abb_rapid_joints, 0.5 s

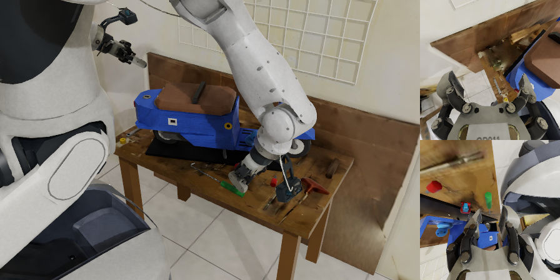R joints -18 -102 -137 -72 -164 13 63, 335 -253 57, -9 42 -90, -99 -10 5, 39. L joints 125 -67 -81 -121 73 9 -28, 354 244 231, 81 -12 -58, -14 -99 0, 126. Camera -219 -780 684, 54 64 -55, 76 -65 0
T_ROB_R: MoveAbsJ [-18.3,-101.5,-137.1,-72.1,-164.3,13.3,62.9], vmax, fine, tool0;
T_ROB_R: g_MoveTo 38.7;
T_ROB_L: MoveAbsJ [124.9,-67.5,-81.4,-121.0,73.3,8.6,-28.3], vmax, fine, tool0;
T_ROB_L: g_MoveTo 126.2;

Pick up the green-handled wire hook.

T_ROB_R: MoveAbsJ [-23.1,-100.8,-138.5,-65.5,-161.0,15.7,61.5], vmax, fine, tool0;
T_ROB_R: g_MoveTo 28.5;
